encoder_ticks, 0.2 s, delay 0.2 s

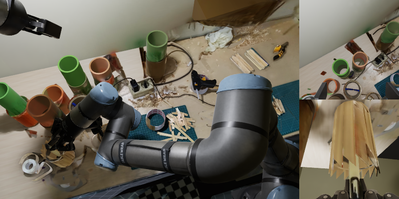R joints -31 -127 -92 -9 123 149, 392 295 169, -18 76 -62, -97 -23 0, 19. L joints -93 -89 -70 -85 79 25, 555 170 547, 43 -22 -88, -51 -86 -3, 87. Camera 94 20 1010, 41 -11 -90, -26 -96 0
1699,604,1001,1950,3445,3743,19,990,1037,1249,1087,2943,2335,87

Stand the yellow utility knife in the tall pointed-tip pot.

1699,592,996,1967,3445,3743,31,990,1037,1249,1087,2943,2335,87
